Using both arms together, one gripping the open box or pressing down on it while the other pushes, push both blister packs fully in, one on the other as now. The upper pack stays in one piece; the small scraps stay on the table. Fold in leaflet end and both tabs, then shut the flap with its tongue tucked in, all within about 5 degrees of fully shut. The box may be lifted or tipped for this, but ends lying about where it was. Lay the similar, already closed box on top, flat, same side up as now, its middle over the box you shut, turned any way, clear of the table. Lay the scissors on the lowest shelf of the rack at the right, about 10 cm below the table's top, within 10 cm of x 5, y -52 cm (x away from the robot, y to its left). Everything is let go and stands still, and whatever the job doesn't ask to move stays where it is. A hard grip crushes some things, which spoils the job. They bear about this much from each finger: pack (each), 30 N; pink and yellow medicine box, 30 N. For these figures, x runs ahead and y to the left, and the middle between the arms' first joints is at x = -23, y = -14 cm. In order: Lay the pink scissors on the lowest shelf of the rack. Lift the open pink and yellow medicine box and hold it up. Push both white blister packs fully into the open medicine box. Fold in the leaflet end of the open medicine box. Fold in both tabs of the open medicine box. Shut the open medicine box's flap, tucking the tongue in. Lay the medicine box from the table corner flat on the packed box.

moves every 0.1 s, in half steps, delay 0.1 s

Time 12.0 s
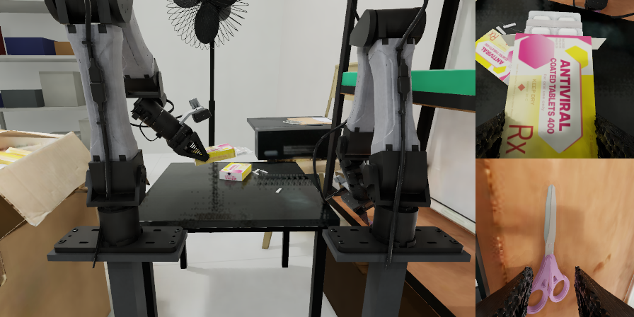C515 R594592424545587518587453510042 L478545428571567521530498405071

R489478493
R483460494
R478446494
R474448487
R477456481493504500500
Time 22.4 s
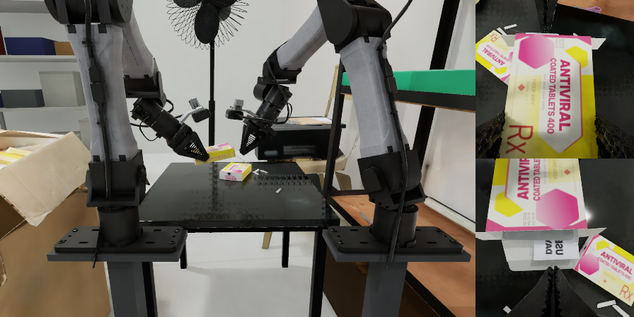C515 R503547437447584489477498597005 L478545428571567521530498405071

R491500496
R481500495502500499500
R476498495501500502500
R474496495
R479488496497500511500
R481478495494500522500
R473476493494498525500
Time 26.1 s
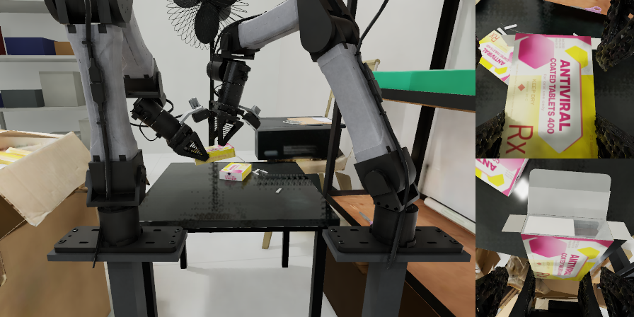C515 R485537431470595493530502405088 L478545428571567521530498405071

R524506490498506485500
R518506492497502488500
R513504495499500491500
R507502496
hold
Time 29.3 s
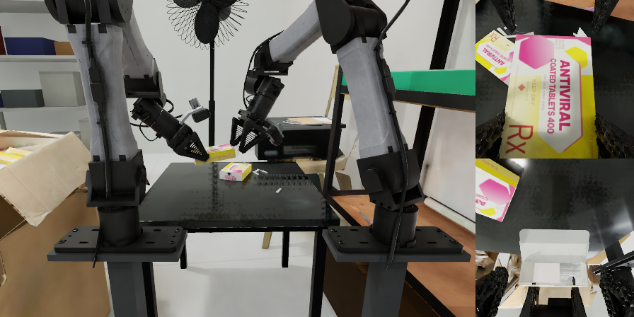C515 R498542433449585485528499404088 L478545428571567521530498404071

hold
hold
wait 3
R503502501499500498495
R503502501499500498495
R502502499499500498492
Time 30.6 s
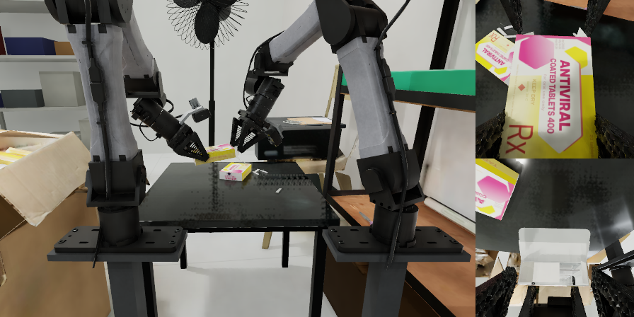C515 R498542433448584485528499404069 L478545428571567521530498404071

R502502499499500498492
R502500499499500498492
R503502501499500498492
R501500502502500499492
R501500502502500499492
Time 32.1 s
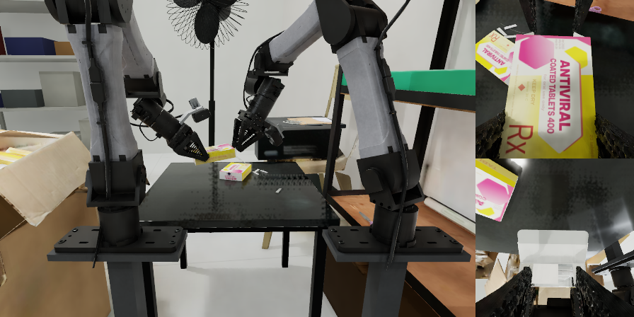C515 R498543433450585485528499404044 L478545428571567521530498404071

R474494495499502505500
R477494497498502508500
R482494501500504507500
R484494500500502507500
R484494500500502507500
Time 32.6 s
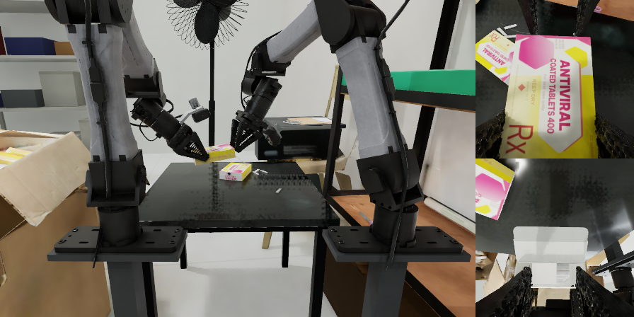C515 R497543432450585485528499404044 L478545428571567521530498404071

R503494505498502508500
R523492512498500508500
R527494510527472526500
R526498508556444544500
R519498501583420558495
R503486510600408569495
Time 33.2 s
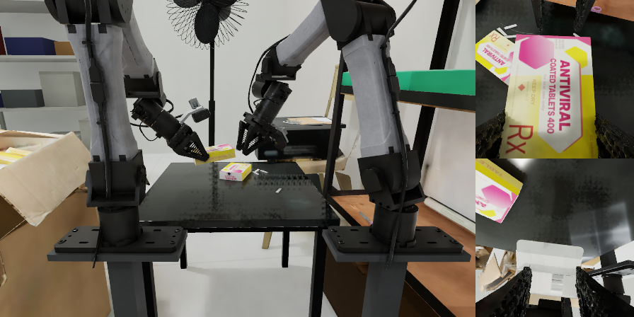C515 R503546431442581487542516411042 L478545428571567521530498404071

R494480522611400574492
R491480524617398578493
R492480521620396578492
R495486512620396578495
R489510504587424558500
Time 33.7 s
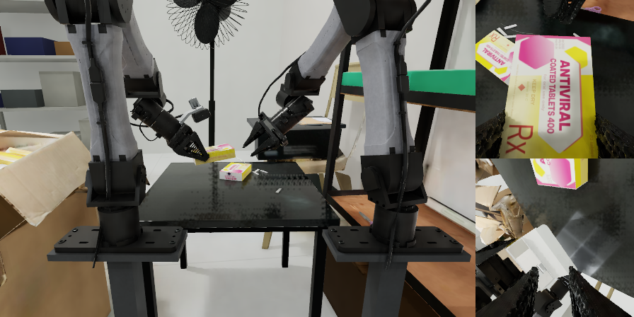C515 R506545434419558490558577473029 L478545428571567521530498404071

R481528499556452541500
R480514502535474528500
R486506499519486521500
R490502499509490516500
R493504495504492514500
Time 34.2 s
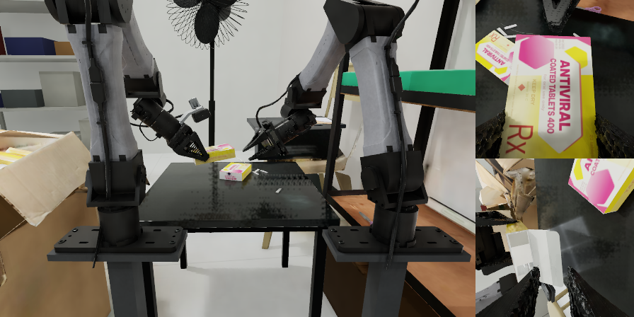C515 R505547435414550488550586503029 L478545428571567521530498404071

R493506495500494512500
R494506497499496510500
R495506496498498508500
R496502498499498505500
hold
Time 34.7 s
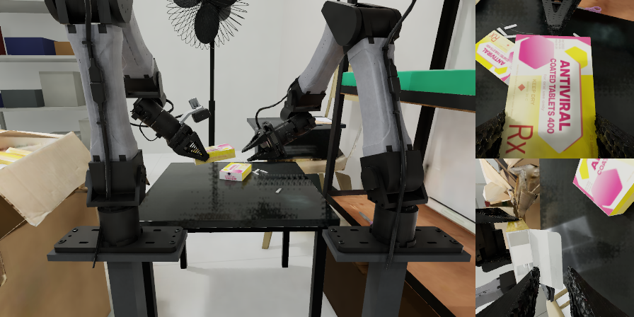C515 R504548434413546486546589505029 L478545428571567521530498404071

hold
hold
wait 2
R483510494508494493500
R466520490514488487500
R469518490514490487500
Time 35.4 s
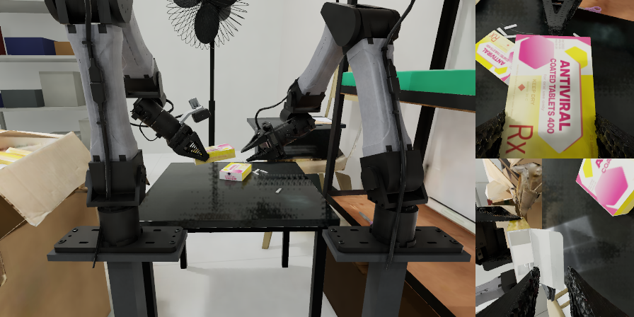C515 R503548433412546484545589506029 L478545428571567521530498404071

R484518496511494487500
R494498501504498500500
R497486502501500509500
R499476503499500514500
R502466503497502523500
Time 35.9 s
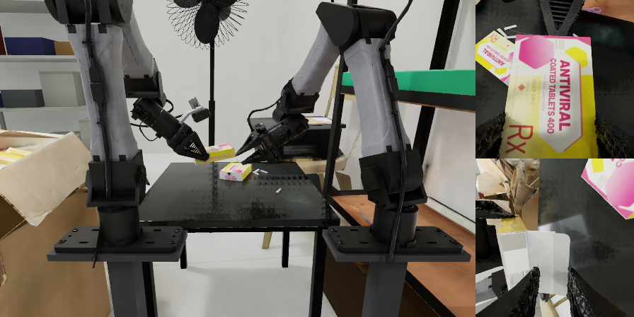C515 R500550432414549483548587511029 L478545428571567521530498404071

R499450503494500517500
R497438502492500510500
R491436501498492485500
R487436501506486462500
R490448499513482451495
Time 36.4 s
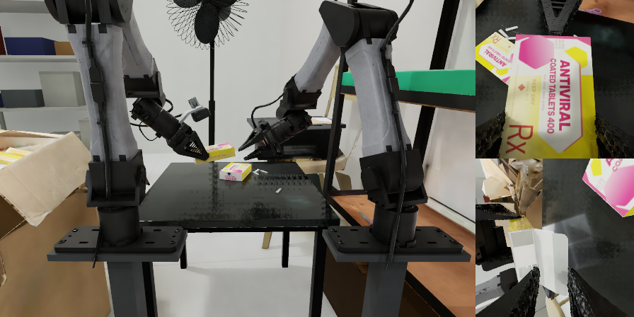C515 R502544435416551482551586508029 L477545428571567522530499405071

R497472488513480444495 L503502498
R518498480506488450492 L503502498
R530510485499496463492
R529510490499500475495
R523504496501500481500
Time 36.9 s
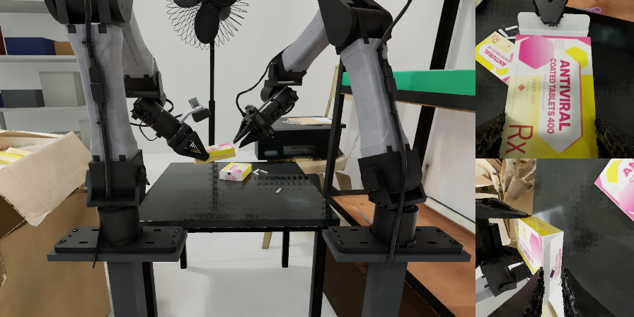C515 R499541434428566478564575518017 L478545428571567521530499404071

R518500499501500486500
R514498501502500487500
R510496501501500490500
R505496501503500494500
R504496502
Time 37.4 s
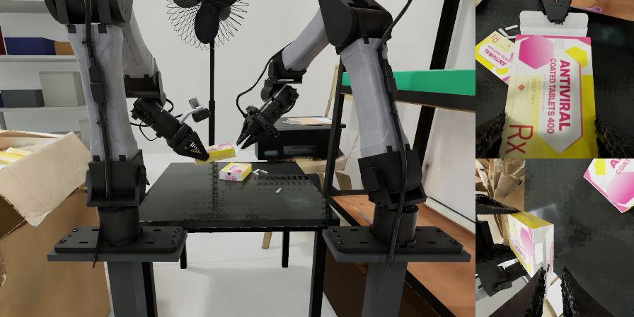C515 R501541433433571478568571518017 L478545428571567521530499405071

R501496502
R498494501
R498494501
R498494501
R498494501
R498494501
R498494501
R498494501
R498494501
R498494501
R498496501
R498494501
R498496501
hold
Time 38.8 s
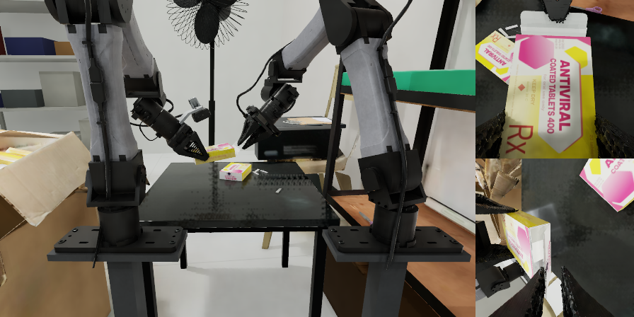C515 R501541433433571479569570519017 L478545428571567521530499405071

hold
hold
hold
R498500501501500502489
R498500501500500500489
hold
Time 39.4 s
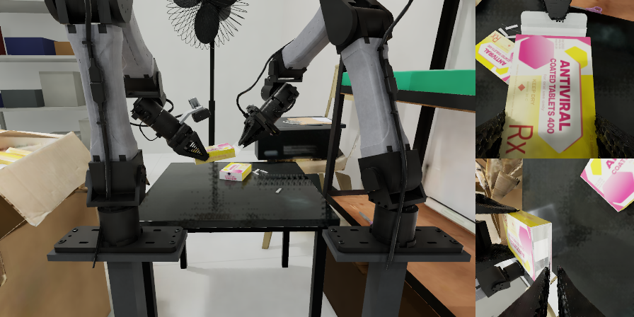C515 R501541433433571479569570519002 L478545428571567521530499405071

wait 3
R504504502501502497500
R506508503500502493500
R509516504502502487500
R510522506503502482500
R509526504505502476500
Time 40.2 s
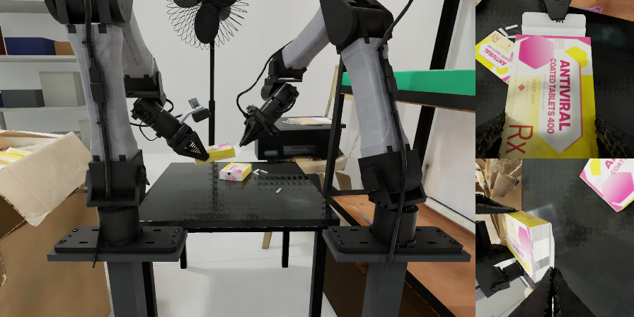C515 R502542433435573479570569519002 L478545428571567521530499405071

R506528503507502473500
R504530502509502472500
R503530501508502470500
R500530500510504469500
R502530503510506469500
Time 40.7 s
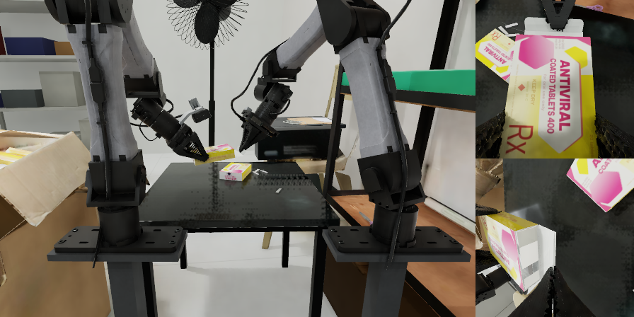C515 R501546433446582482579557523002 L477545428570568521530499405071

R499528503511506468500
R496528500511506468500
R498520501509506476500
R498514501505506485500
R501508502502504492500
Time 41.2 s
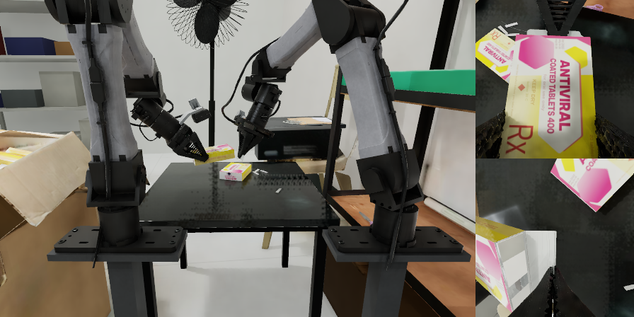C515 R501549432458590487586544525002 L477545428570568521530499405071

R501506502501504495500
R501506502501502495519
R501506502501502495519
R501506502502502496511
R502506503
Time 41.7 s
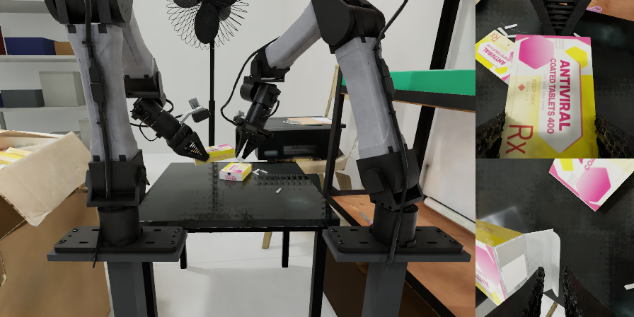C515 R501549432459591488587542524021 L478545428571567521530498405071

R502504503
R501504502
R503492501494500513500
R504480500487498529500
R509468499482498541500
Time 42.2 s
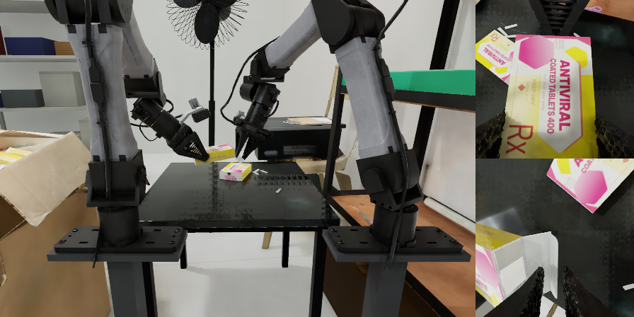C515 R500549433458590488587544523021 L478545428571567521530498405071

R513458499480496549500
R520460498483494542521 L497502502
R521462492485492534521 L496502500
R514472485483496542531 L497502502
R508480482479502556521 L497502502
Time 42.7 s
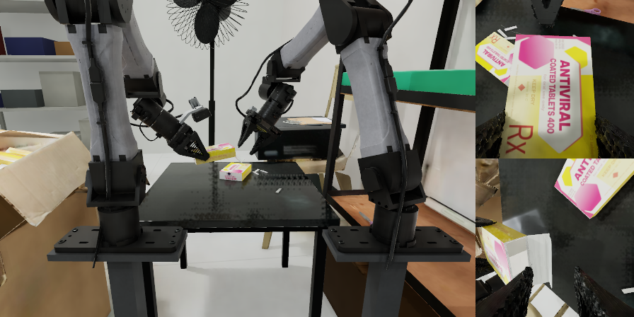C515 R505544437440579485576562520051 L478545428572566521530498405071

R497490483478516566533 L497502502
R486496485481530571523 L497502502
R478482494491524556512
R477464509501516541500
R481458523505506529500
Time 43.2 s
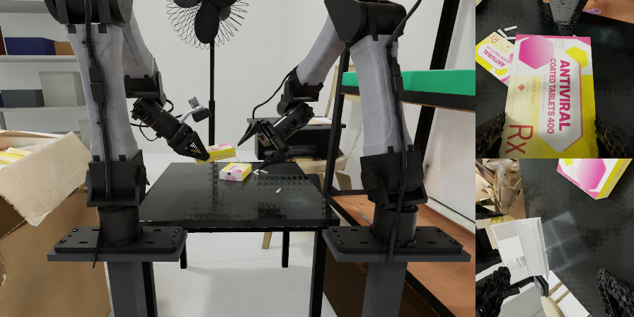C515 R505547433420558487558581503084 L478545428572566521530498405071

R490470511501502522500
R497482499496500516500
R500486496495500515500
R501490495494500510500
R501496495495500507500
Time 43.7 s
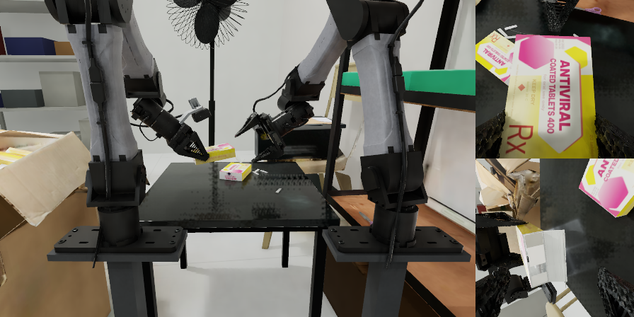C515 R504543435415552489551586504084 L478545428571567521530498405071

R501500495
R501502495
R501504497
R501504497
R502504499
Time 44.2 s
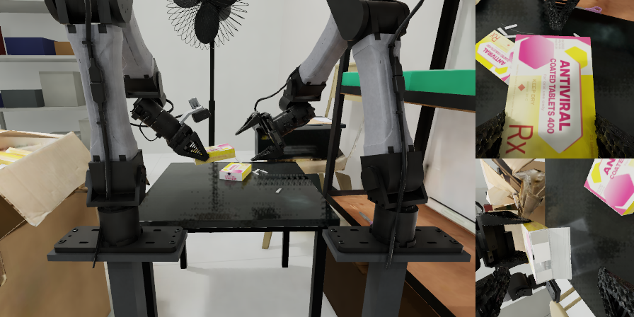C515 R503542435414549489549587503084 L478545428571567521530498405071

R502504499
R502504499
R502504499
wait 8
R481508491509492495500
R462512483518482494500
R446516478516482488500
R434518478514486485500
R436518486512494484500
R444516496507500484500
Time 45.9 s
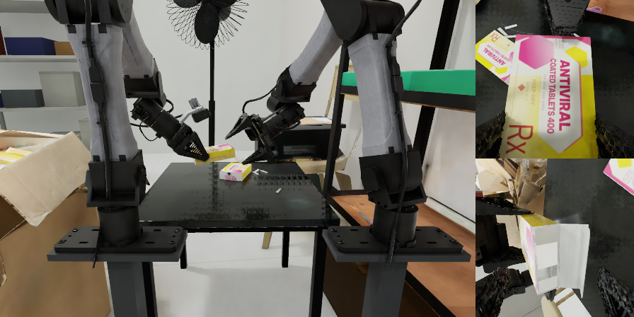C515 R494544429418554482552584513084 L478545428571567521530498405071

R465508504504504491500
R483500510502506496500
R500486516500506507500
R510476517497504515500
R519464517494502525500
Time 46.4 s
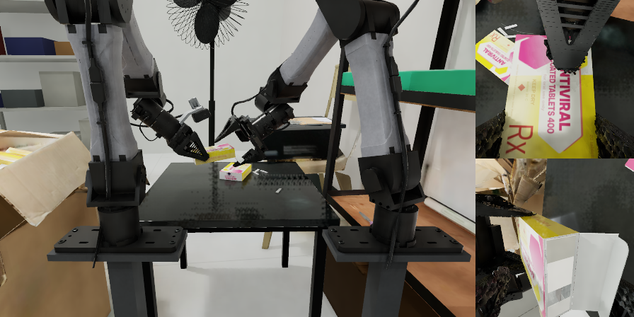C515 R491545429418555483553584513084 L478545428571567521530498405071

R521452513493500532500
R515448505492498535500
R506444499491496536500
R500444493491494536500
R496442489489494537500
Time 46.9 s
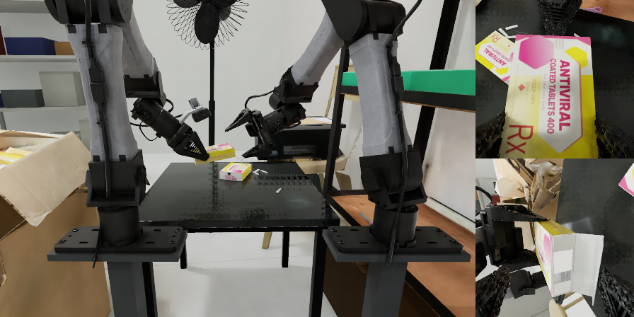C515 R497539433410541485540591509084 L478545428571567521530499405071

R486446485490492534500
R481450483489490529500
R471458482492490521500
R465464479494488517500
R463472480495490512500 L503500498
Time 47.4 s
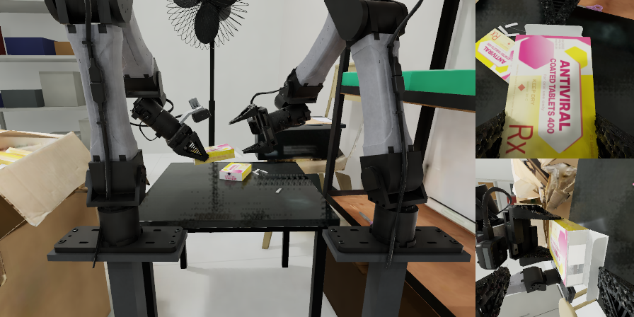C515 R497535433407533484532595506084 L477545428570568521530499405071

R460478479496490509500 L505498497
R466480481495490507500 L506496499
R470480480495490507500 L508494498501502495500
R475482480495490507500 L511492498500502493500
R475482480497490506500 L511492498500502493500
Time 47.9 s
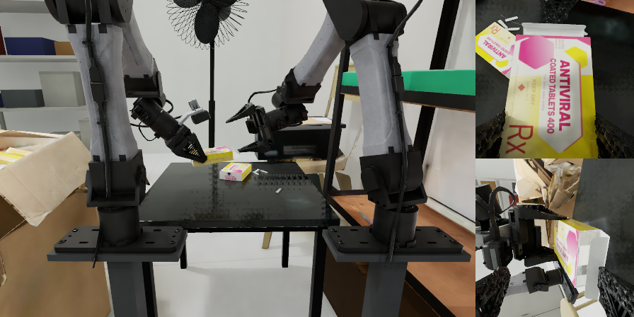C515 R495535433407532483532595506084 L476546428568570521531498405071

R475482480497490506500 L511492498500502493500
R475482480497490506500 L509492499501502495500
R477482484497492506500 L509492499503502494500
R478482485497492506500 L509490499503502494500
R480486486498494504500 L510490501503502494500
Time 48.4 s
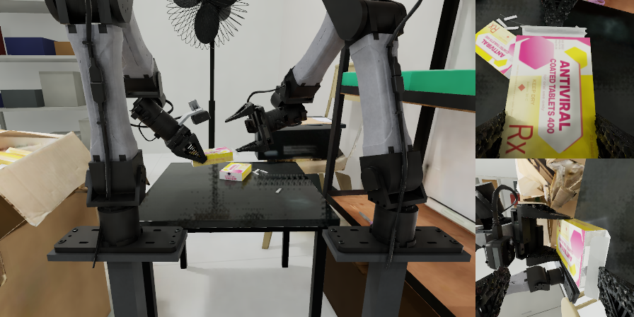C515 R494534432407530481530595507084 L476547427568570520531497405071

R484488488497494502500 L508490502503502494500
R490496494 L508490502504502495500
R501504502 L505492504
R505506504 L502494503
R505506504 L502494503
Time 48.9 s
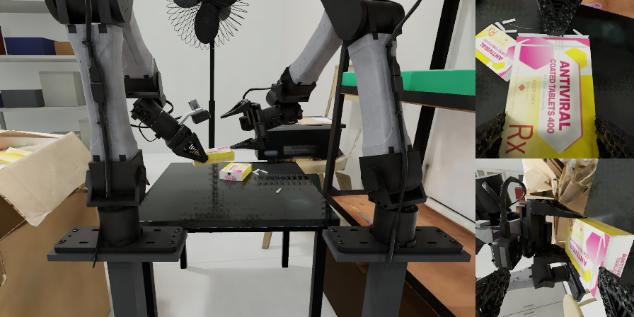C515 R492531430406527478526596508084 L477546427570569520530497405071

R511498507497504502500 L502494503
R519488512495504507500 L502496503
R526492513495506507500 L502496503
R531498514498508504500
R525512511501506495500 L496502500
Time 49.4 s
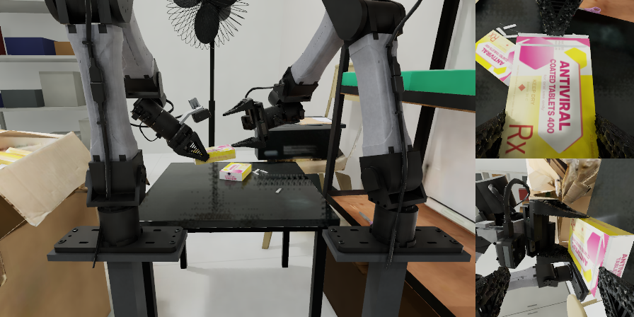C515 R493529431405524478523597505084 L478545428572566521529498404071

R519524509505506488500 L493504500
R513530506505506485500 L492504498
R508534507505506481500 L492504498
R512534509505506481500 L492504498
R512534509505506481500 L492504498
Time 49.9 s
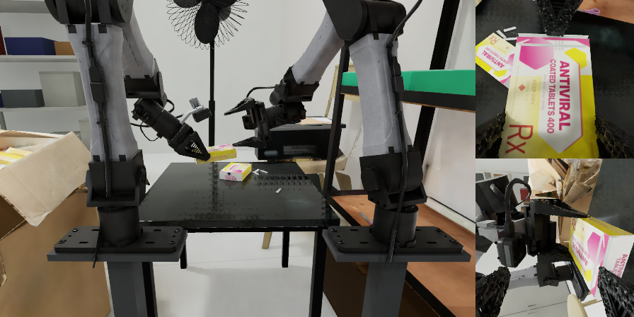C515 R493530431405524478523597506084 L478545428572566521529498404071

R512532509504506484500 L493504500
R512530509504506484500 L495504499
R512528509503506485500 L495502499
R512528509503506485500 L496502498
R512524509504506486500
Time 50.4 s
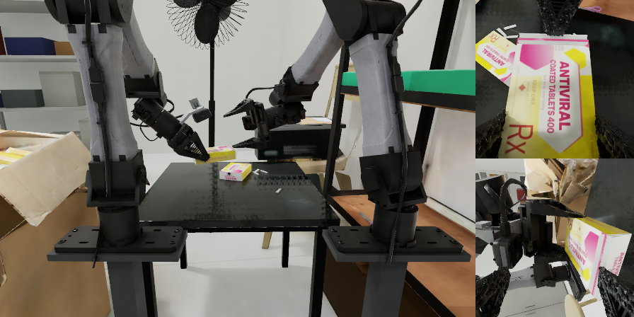C515 R493531431406527479527596507084 L478545428571568521529499404071

R511520507503506489500
R508514507501504495500
R506508503 L504496500
R503502501 L504494500
L504496500
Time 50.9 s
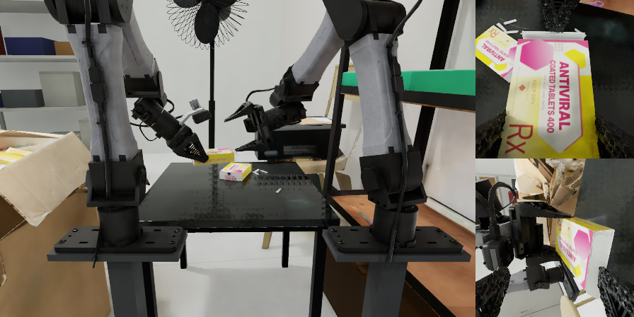C515 R495534432407533481532594507084 L477546428569569521530499405071

L504496500
R497496499 L504496500
R496496498 L504498500
R497496495 L504498500
R495494496 L504498500
